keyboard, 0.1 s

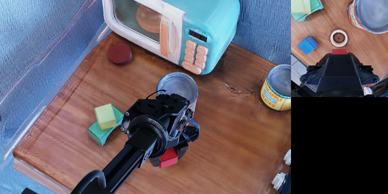R 31 718 261, 0 100 -1, 94 1 34, 29. Camera 781, 0 89 45, 100 0 0

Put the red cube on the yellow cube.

> a7 r3 w5 e1 x29
